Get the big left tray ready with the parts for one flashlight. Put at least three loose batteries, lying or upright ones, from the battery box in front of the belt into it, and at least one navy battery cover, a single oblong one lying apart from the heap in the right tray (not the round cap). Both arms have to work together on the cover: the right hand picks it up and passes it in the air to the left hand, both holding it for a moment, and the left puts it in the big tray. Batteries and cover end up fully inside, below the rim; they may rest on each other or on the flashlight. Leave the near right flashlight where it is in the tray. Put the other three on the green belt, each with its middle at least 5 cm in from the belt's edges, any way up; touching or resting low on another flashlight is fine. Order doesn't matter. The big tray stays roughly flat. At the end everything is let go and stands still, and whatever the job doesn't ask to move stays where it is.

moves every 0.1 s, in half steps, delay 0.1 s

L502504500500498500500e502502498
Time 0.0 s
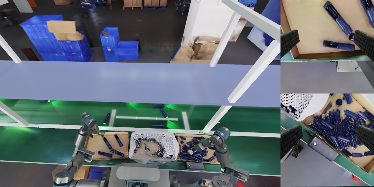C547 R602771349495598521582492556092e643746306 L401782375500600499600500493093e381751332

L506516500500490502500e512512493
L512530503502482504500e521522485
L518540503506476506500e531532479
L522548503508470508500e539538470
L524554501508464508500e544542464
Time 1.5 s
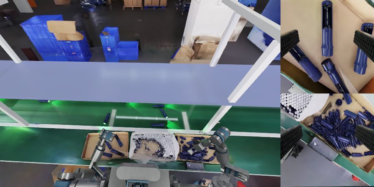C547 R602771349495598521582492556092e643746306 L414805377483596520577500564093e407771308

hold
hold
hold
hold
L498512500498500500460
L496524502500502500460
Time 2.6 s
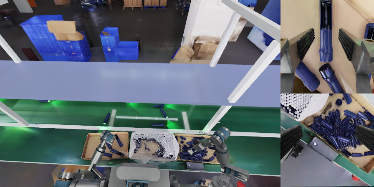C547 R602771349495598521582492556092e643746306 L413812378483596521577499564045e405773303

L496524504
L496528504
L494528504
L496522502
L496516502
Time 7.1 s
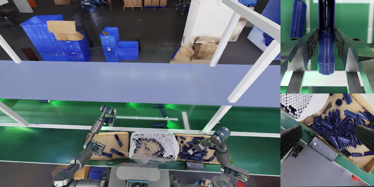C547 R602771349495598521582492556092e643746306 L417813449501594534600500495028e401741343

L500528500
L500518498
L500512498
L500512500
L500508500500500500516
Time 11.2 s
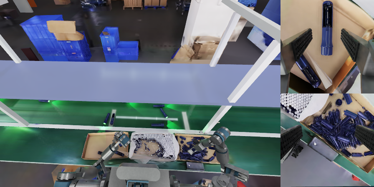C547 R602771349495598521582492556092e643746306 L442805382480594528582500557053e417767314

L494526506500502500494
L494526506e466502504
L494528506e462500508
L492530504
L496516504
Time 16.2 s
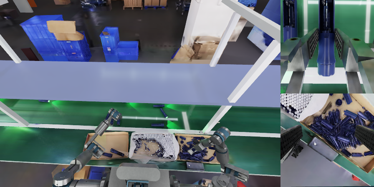C547 R602771349495598521582492556092e643746306 L436814445502593536600500496028e402742344

L500530500
L500520500
L500510500
L500510500
L500506500500500500516
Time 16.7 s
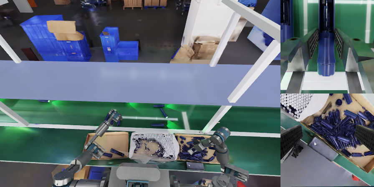C547 R602771349495598521582492556092e643746306 L436819445502593535600499496028e402743343

L502502500500500500516
L502502500500500500515
L500500500
hold
hold
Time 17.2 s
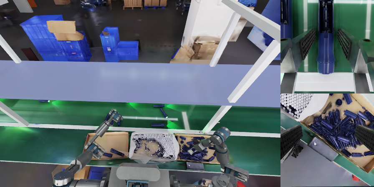C547 R602771349495598521582492556092e643746306 L436820445502593535600500496042e402743343

hold
L500460492
L499422486
L492422454498484502513
L485430427496468500513
L488464450496482500509
L497494486
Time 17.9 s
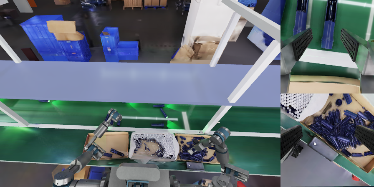C547 R602771349495598521582492556092e643746306 L435803435497594534600500509053e401745341

L500500500
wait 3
L500502492500496502500e504506494
L497506468500486502500e511520483
L489510436498474504500e521538467
L480510409496462504500e532548455
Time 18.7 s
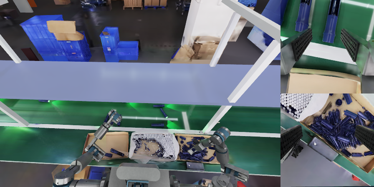C547 R602771349495598521582492556092e643746306 L433804429493594533598501517054e403749338

L473508385496450502500e539556442
L462506362496440502500e543560430
L453502342494430500500e546558420
L448500328494424498500e546552416
L448500322494422498500e544546414
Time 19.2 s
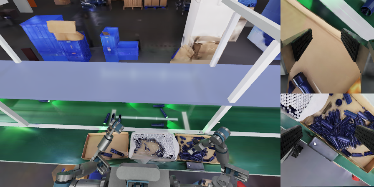C547 R602771349495598521582492556092e643746306 L423804394477595521574504567054e413762322

L452500324492424498500e538536420
L465498345492434498500e531526433
L476498375492448498500e526518447
L487500423494470498500e515510467
L497500472498490500500e505504488
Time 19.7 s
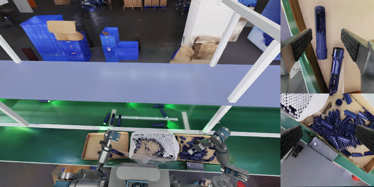C547 R602771349495598521582492556092e643746306 L414804355472596499525508597054e422770305

L500500494
hold
hold
hold
L498512500500500500493
L494524500500500500493
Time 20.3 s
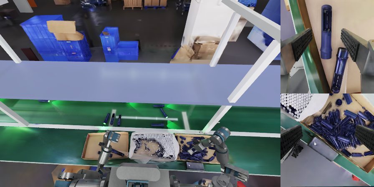C547 R602771349495598521582492556092e643746306 L413804353472596498522508597053e422771303

L492528498500502500494
L492528498
L494528498e471510489
L494528498e468510491
L494516498
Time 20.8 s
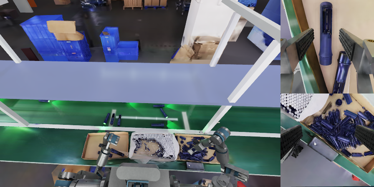C547 R602771349495598521582492556092e643746306 L412811353473596498522508597047e418773299

L494516498
L492524500
L492528500
L492528498
L494520498e472506493
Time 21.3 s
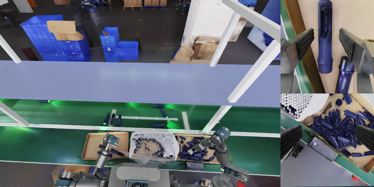C547 R602771349495598521582492556092e643746306 L410817353473596498523508597047e415775296

L496514498e470504499
L496512500
L498508500500502500460
L500502498500502500460
L500500500500500500465
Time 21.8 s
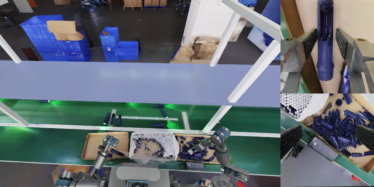C547 R602771349495598521582492556092e643746306 L409820353473596498523508597031e410775295

L500500500500500500472
L500500500500500500473
L500500500500500500473
L500456500
L500410500
L509396524502516500490
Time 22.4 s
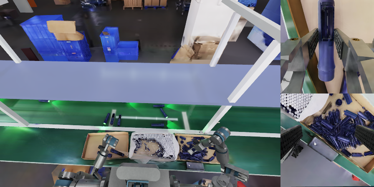C547 R602771349495598521582492556092e643746306 L409815352472596497523509597027e411774297

L520402543504532498490
L513444529502520498490
L502484510
hold
hold
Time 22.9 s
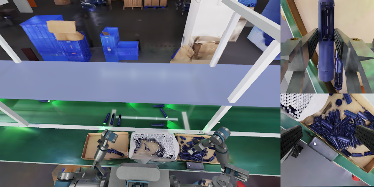C547 R602771349495598521582492556092e643746306 L411799358473596503537507593027e413769310

hold
L504500508502502502490e502498502
L511502532502510502490e503494512
L523504561502522500490e503488526
L536504588502532502490e504480536
L547506610504540502490e504474546
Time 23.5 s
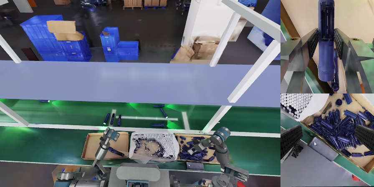C547 R602771349495598521582492556092e643746306 L415800367473596507548507588027e414768314

L556508624504546502490e504468552
L562510633502550502490e505460558
L568512637502554500490e507454560
L572512637502554500490e507450560
L570512629502550498490e507446560
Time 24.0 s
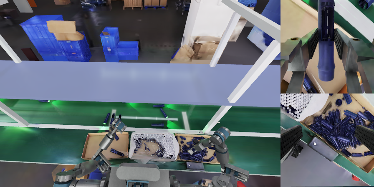C547 R602771349495598521582492556092e643746306 L431804401478595521582507556027e415758328

L568510625502550498490e505442558
L563508615502546496490e504440554
L557506606504542496490e504440550
L546504592504536496490e504444542
L538500580504530496490e506446538
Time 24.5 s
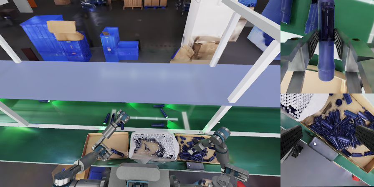C547 R602771349495598521582492556092e643746306 L448807431492595529599504515027e416743342

L531496569504524494490e503452530
L522496553504520496490e503462522
L514494539504514498490e501472516
L507496522502506498490e500486508
L502496510e500496502
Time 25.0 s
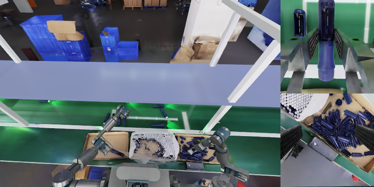C547 R602771349495598521582492556092e643746306 L454807446501595532600500496027e417732348

hold
hold
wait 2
L500512500
L500524500
L500530498
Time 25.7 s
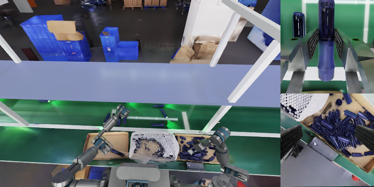C547 R602771349495598521582492556092e643746306 L454807447502594533600500496027e417732349

L500530498
L500528500e484502503
L500526500e482498505
L496528500
L500524500
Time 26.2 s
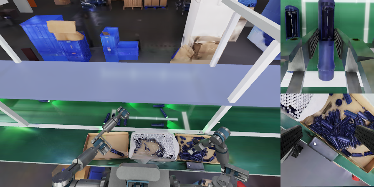C547 R602771349495598521582492556092e643746306 L455815447502594533600500496027e416732349

L500516500
L500512500
L500506500500500500517e488498503
L500502500500500500517e488498503
L498500500500500500515
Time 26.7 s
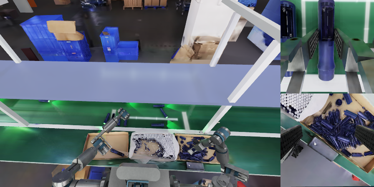C547 R602771349495598521582492556092e643746306 L455819446502595533600500496033e416732349

hold
hold
hold
hold
L500460494
L499422486
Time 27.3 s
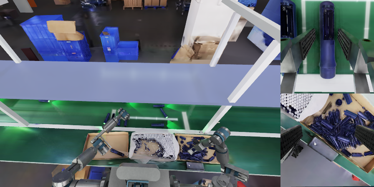C547 R602771349495598521582492556092e643746306 L454817446502595532600500496042e414733349

L512420457502516502500
L521430427500532504500
L512466453500520502500e466516494
L501494488e482500501
hold
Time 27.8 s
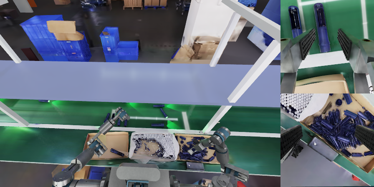C547 R602771349495598521582492556092e643746306 L457801436505594533598502482042e408736347

hold
hold
L502500498e500500500
L508500494498508500500e502500500
L515502487498516502500e504500500
L525502481498522504500e506498500
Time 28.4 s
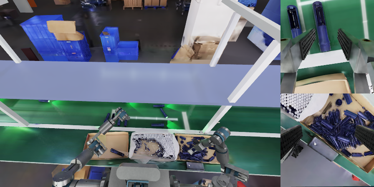C547 R602771349495598521582492556092e643746306 L458801435505594532597502478042e407736347

L535502474496530506500e508496502
L541502470496536506500e512496501
L545500466496540506500e510498502
L548502458496544506500e512498501
L550500454496550506500e514498499
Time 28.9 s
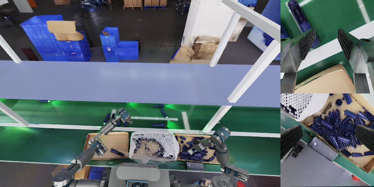C547 R602771349495598521582492556092e643746306 L468803427509596527585506447042e410736348

L552500450496554506500e516496501
L556500445496556506500e518494501
L554500444496558506500e518494501
L553500440496560506500e520494501
L551498440498560506500e518494501
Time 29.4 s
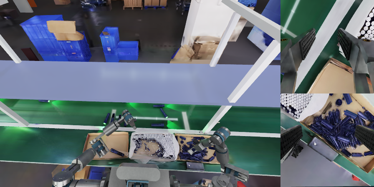C547 R602771349495598521582492556092e643746306 L482803413515597517545508411042e414735348

L551498436498562504500e518494501
L547496436498562504500e518494501
L543496436498560502500e518494499
L541496436498560502500e516496499
L535496438498556502500e516494499
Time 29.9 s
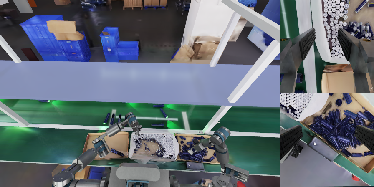C547 R602771349495598521582492556092e643746306 L495802396518598505487508401042e418734348

L531494443498552500500e514496499
L528496447500550500500e512498499
L524496451500544500500e512498499
L520496457498538498500e510496500
L516496463498534498500e508498500
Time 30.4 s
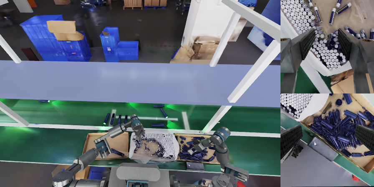C547 R602771349495598521582492556092e643746306 L502801382518598496443507418042e422733348

L513496469500526500500e508498500
L509498480500518500500e504498500
L503500488500512500500e502500500
L502500496e500502500
hold
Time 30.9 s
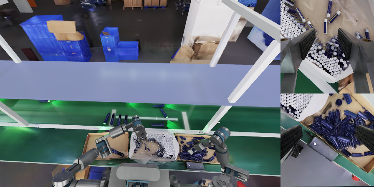C547 R602771349495598521582492556092e643746306 L505801376518598493429508430042e423732348

hold
hold
hold
L500512500500500500478
L502524502500500500479
L502528504500500500486
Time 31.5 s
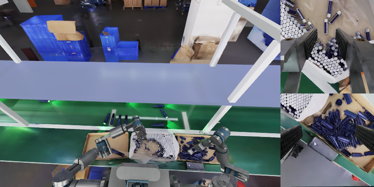C547 R602771349495598521582492556092e643746306 L505802376518598493429508430027e424732347

L502528502
L504526502
L504526504500502500500e511518485
L504528504e511520485
L504528498
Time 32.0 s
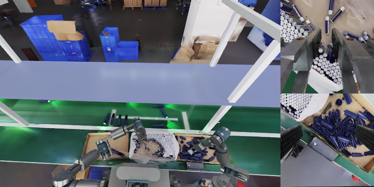C547 R602771349495598521582492556092e643746306 L506809377518598493428508431019e425735345

L504528496
L504528498
L504528498
L506526498
L506528498
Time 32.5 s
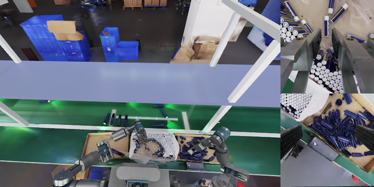C547 R602771349495598521582492556092e643746306 L507816377518598493428508431019e426738343

L504518498e509514488
L502512498e507514488
L502510498
L500506500500500500480
L500502500500500500480
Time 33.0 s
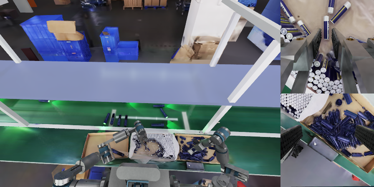C547 R602771349495598521582492556092e643746306 L508820377518598493428508431014e428740341

L500500500500500500490
L500500500500500500492
L500500500500500500492
L500500500500500500492
L500456500
L500410500
L478398501498484500492
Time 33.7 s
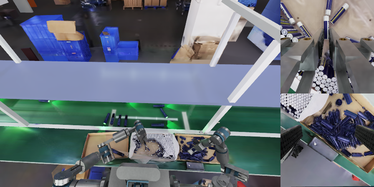C547 R602771349495598521582492556092e643746306 L507815376517598492428507431008e427740342

L458400502496470502492
L430420503496466504492
L416432502496464502492
L408438502496464502492e431500515
L408438502496466502492e433492517
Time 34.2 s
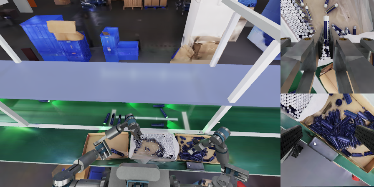C547 R602771349495598521582492556092e643746306 L492792376518598494451503413008e419737345

L446464504498482502492
L486492501
hold
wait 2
L484514503500498500492e482510495
L440546511498494498492e439530485
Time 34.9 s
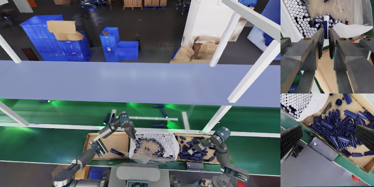C547 R602771349495598521582492556092e643746306 L483786377518598495462502408008e409738346

L386580513496490498492e390550467
L350598507498488500492e360554448
L340594497500490502492e355544438
L355576488500492504492e377526439
L405546488e422512459
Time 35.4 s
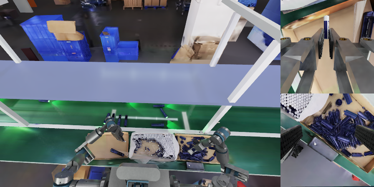C547 R602771349495598521582492556092e643746306 L450806379518598495469501405008e383747337

L462518494e469502483
L492504498
hold
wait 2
L500512500
L500524500
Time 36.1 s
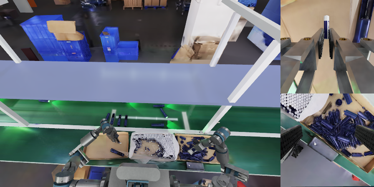C547 R602771349495598521582492556092e643746306 L442811378517598496470501405008e374748332

L500528500
L500528500
L500528500
L500526500
L500520498
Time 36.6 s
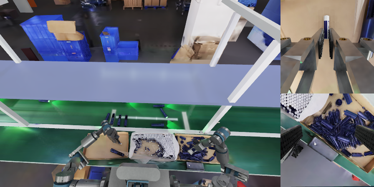C547 R602771349495598521582492556092e643746306 L443817378518598496470501405008e374750330

L500514498
L500506500500500500518
L500502500500500500518
L500500500500500500515
hold
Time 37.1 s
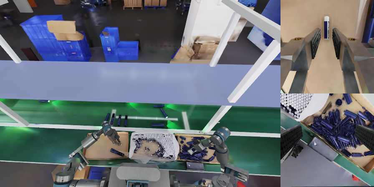C547 R602771349495598521582492556092e643746306 L443820378518598496470501405023e374751330

hold
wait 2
L496460502
L492420502
L532418499500484500519
L574428491500468500519
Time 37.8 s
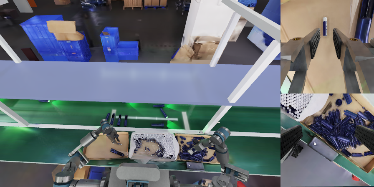C547 R602771349495598521582492556092e643746306 L443810377517598495473500404027e375749332

L591434486502466500513
L592436488502466500500
L552462494500484500500
L514488497
hold
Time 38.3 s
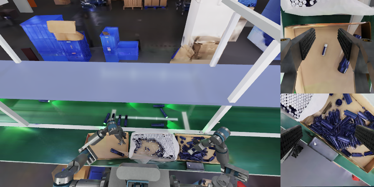C547 R602771349495598521582492556092e643746306 L460797374518598500497500400042e391748338

hold
hold
L530508499500498498500e520502501
L600524490496496498500e572504507
L673536474e629498510
L703532465500498500500e652488503
